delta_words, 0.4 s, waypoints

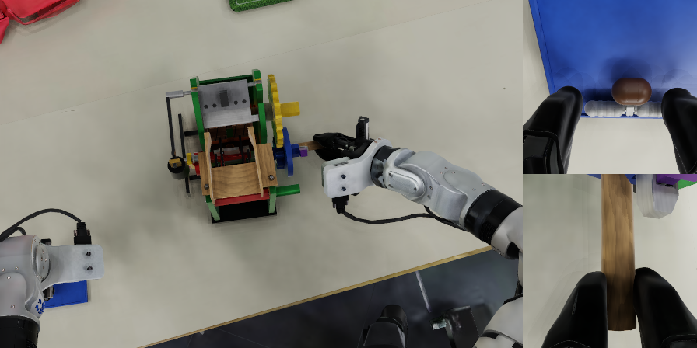R 91 793 253, -71 55 44, -10 -70 70, 13. L -313 811 58, -18 98 -1, 12 1 -99, 36. Camera 835, 0 97 25, 100 0 0

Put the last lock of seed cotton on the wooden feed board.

R near 1 tipaway 0 close 13 L down 7 near 3 tipaway 0 close 1
